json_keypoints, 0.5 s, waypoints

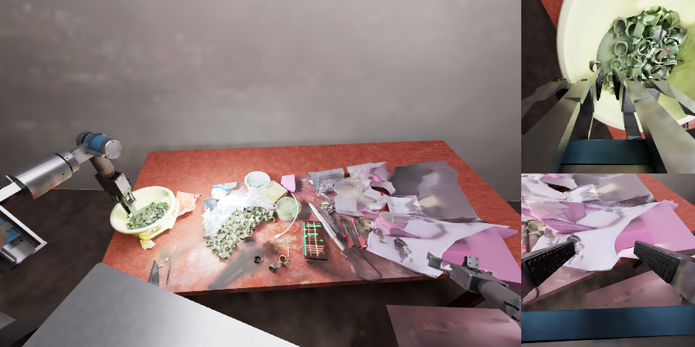R 626 -403 104, 74 1 -68, 2 -100 1, 92. L 444 708 78, 6 5 -100, 5 -100 -5, 16. Base. Head 21 43. Camera 47 20 855, 69 25 -68, 35 -94 0
{"right": {"points": [537.3, -403.1, 185.3, 624.5, -346.6, 103.3, 626.6, -458.5, 104.7]}, "left": {"points": [436.9, 702.1, 197.6, 444.7, 689.9, 77.1, 442.8, 725.8, 78.7]}, "base": [0.0, 0.0, 0.000], "head": [0.359, 0.749]}

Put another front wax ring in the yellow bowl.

{"right": {"points": [536.9, -403.2, 185.1, 624.1, -346.6, 103.1, 626.2, -458.5, 104.4]}, "left": {"points": [436.5, 651.7, 272.0, 445.4, 639.5, 151.5, 443.2, 676.2, 153.3]}, "head": [0.356, 0.749]}
